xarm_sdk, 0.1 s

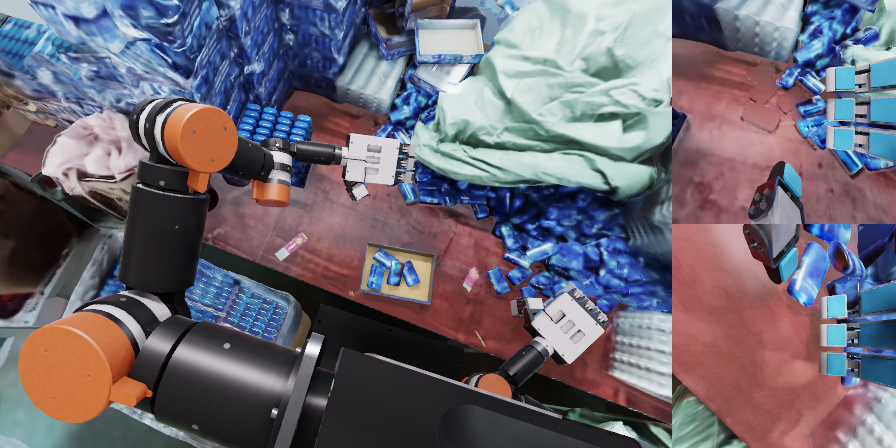R 321 -287 23, 1 -4 -100, -34 94 -4, 40, tips -99 -63 138, -103 -116 138, -76 -131 134, -50 -147 131. L 518 194 95, 44 26 -86, 66 -74 11, 42, tips -100 63 137, -102 119 137, -75 134 135, -45 143 128. Camera 85 158 939, 31 10 -95, 30 -95 0
right.set_servo_cartesian([320.9, -287.2, 23.3, -177.5, -0.3, -160.4])
right.set_gripper_position(239)
right.move_thumb(-98.9, -62.8, 137.6)
right.move_index(-102.7, -116.4, 137.9)
right.move_middle(-75.6, -131.2, 133.8)
right.move_ring(-49.5, -147.4, 130.7)
left.set_servo_cartesian([518.0, 194.5, 94.6, 172.4, -29.7, 45.2])
left.set_gripper_position(247)
left.move_thumb(-100.3, 62.7, 137.3)
left.move_index(-101.7, 119.4, 137.1)
left.move_middle(-74.5, 134.3, 135.0)
left.move_ring(-44.5, 143.5, 127.7)

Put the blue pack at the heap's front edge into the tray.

right.set_servo_cartesian([320.9, -287.4, 18.2, -177.4, -0.5, -160.3])
right.set_gripper_position(260)
right.move_thumb(-98.8, -63.4, 137.2)
right.move_index(-102.2, -115.7, 137.6)
right.move_middle(-75.1, -130.5, 133.5)
right.move_ring(-49.1, -146.6, 130.3)
left.set_servo_cartesian([517.9, 194.4, 94.5, 172.4, -29.6, 45.2])
left.set_gripper_position(259)
left.move_index(-101.2, 118.6, 136.7)
left.move_middle(-74.0, 133.5, 134.7)
left.move_ring(-44.1, 142.7, 127.2)
